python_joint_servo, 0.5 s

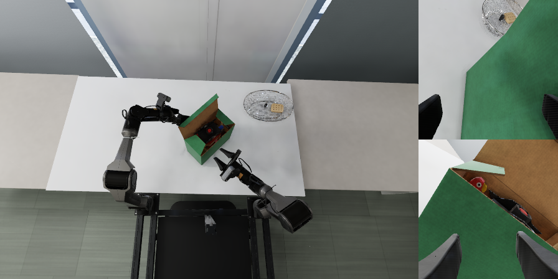R joints 36 77 -9 -19 -58 -31, 234 -68 195, 64 76 -12, 63 -44 64, 52. L joints -4 99 -84 -56 65 43, 400 118 278, 31 -76 -58, -59 -63 51, 97. Camera 0 0 1108, 32 -2 -95, 3 -100 3
right.servo_j([0.620, 1.348, -0.163, -0.328, -1.012, -0.534])
right.gripper.move(0.052)
left.servo_j([-0.068, 1.720, -1.465, -0.985, 1.140, 0.743])
left.gripper.move(0.097)

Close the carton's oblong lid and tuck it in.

right.servo_j([0.617, 1.386, -0.187, -0.317, -1.046, -0.539])
right.gripper.move(0.053)
left.servo_j([-0.091, 1.702, -1.448, -0.987, 1.143, 0.729])
